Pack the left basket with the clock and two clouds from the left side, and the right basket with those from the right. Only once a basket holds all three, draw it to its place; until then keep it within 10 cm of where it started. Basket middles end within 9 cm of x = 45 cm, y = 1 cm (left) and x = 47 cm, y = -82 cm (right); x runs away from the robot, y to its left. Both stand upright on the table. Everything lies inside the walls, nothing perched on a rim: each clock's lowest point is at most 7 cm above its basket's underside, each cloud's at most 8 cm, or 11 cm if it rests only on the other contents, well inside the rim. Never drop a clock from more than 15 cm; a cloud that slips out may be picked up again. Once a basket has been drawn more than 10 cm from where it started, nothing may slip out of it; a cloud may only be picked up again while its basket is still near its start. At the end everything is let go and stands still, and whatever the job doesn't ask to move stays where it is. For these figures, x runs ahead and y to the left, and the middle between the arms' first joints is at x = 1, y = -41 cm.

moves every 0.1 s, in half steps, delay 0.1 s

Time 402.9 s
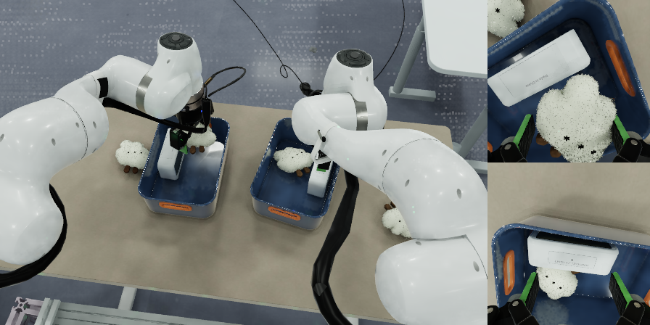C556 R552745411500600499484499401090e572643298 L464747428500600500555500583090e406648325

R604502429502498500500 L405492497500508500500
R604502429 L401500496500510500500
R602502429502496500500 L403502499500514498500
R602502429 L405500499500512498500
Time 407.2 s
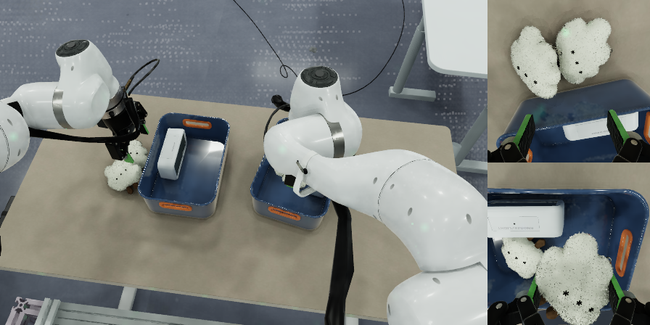C556 R528741399500600500468500405079e571639290 L430745419517599498530497595090e390637310

R485498506
R494496501
hold
hold
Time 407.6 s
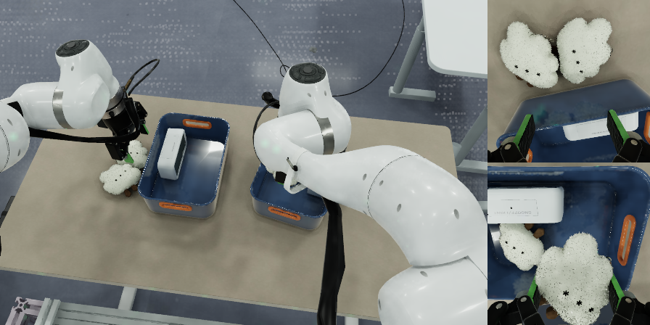C556 R526741400500600500468500405079e569640292 L430745419517599498530497595090e390637311

hold
R500520500 L489502511501500510500
R500538498 L481502522503500522500
R500580500 L465526542503500528500
R498602502 L456548556503500524500
R496600502 L459580547501498512500
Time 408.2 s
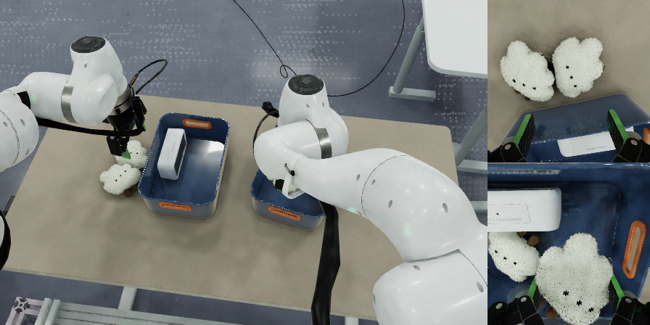C556 R527755399500600499467499405079e567642295 L424750426501600499531500595090e393640316

R497582504 L479590529
R498546500 L495578509
R498530500 L498564504
R498510500500500500514 L500538502
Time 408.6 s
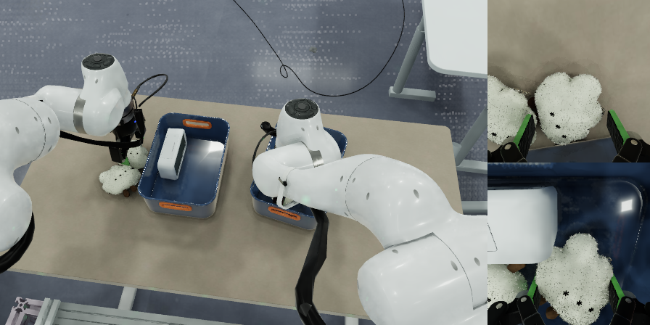C556 R526767400500600499467500405079e565645300 L421766429500600500530500595090e396644325

R498502500500500500511 L500524500
R498500502500500500511 L498508500500502500460
R498500502500500500505 L498502500500502500460
R498490500 L500500500500500500460
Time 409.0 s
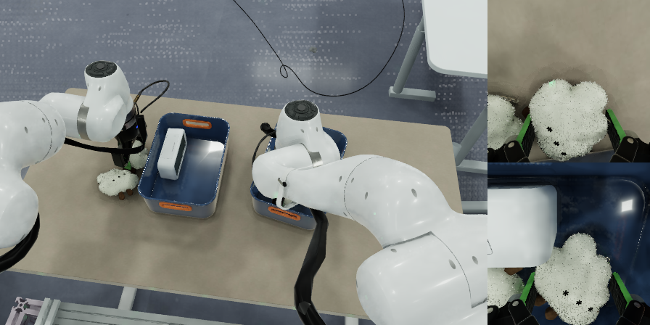C556 R526768400500600499467500405090e565645300 L421769430500600500530500595081e397646327

R500482500 L500502498500500500460
R506454497500492500500 L500484498500500500460
R511434495500482500500 L500466498500500500460
R523414491500466500500 L498420498
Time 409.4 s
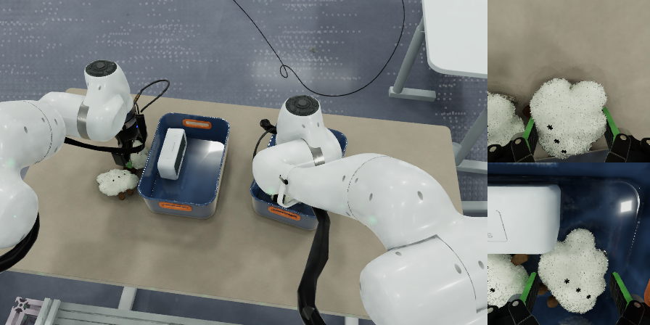C556 R527762400500600500472500404090e566644298 L422768430500600500530500595077e396645326

R529412489500454500500 L496388498
R541426485500442500460 L505384493
R546440482500432500460 L516404486
R554464481500428500460 L553446470500502500490
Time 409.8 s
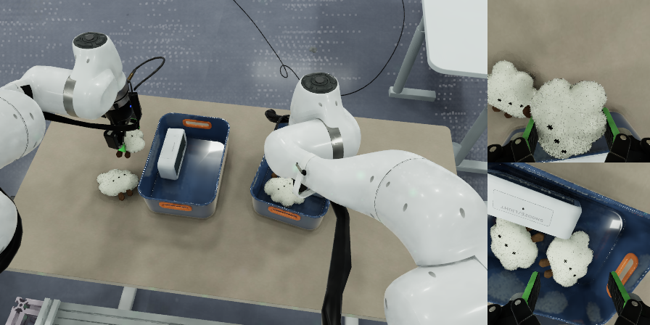C556 R535743397500600500516500401076e572638289 L424745428500600500530500595077e393640318

R558476479500428500460 L577466455
R558490477500430500468 L600488440500504500490
R556498479500430500479 L603496435500506502490
R548502482500430500489 L605500435502506502490
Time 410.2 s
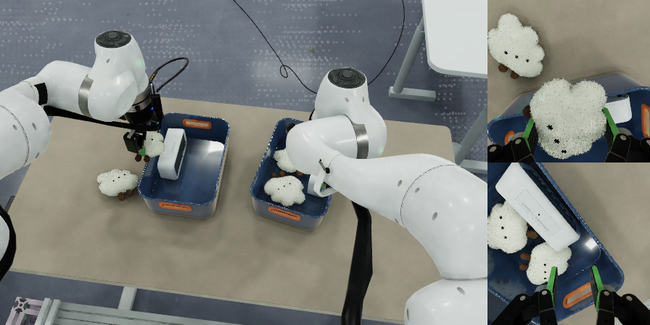C556 R545740393500600500559500419040e576636284 L440741419500600499533500594077e395638313

R541502485500430500500 L607498437502506502490
R531498488500440500500 L596498442502506500490
R527498489500452500500 L585498450
R519500492500468500500 L557498467500502500490
